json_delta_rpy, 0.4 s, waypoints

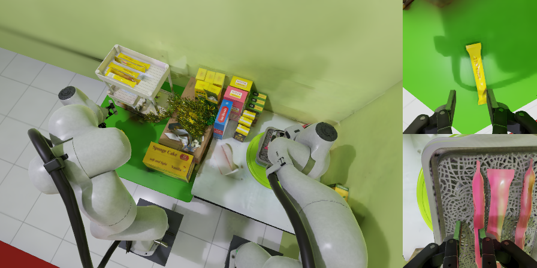R 464 -245 186, 1 2 -100, 100 -6 1, 27. L 339 648 91, -1 -1 -100, -59 -80 2, 49. Camera 107 26 1134, 33 12 -93, 34 -94 0

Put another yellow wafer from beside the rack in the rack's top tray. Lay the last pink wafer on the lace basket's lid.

{"right": {"position": {"x": -4.2, "y": -6.1, "z": -8.5}, "rotation": {"roll": -1.4, "pitch": 0.2, "yaw": 0.0}, "grip": 0.29}, "left": {"position": {"x": -17.6, "y": -2.4, "z": -41.8}, "rotation": {"roll": 0.5, "pitch": -0.9, "yaw": 6.4}}}
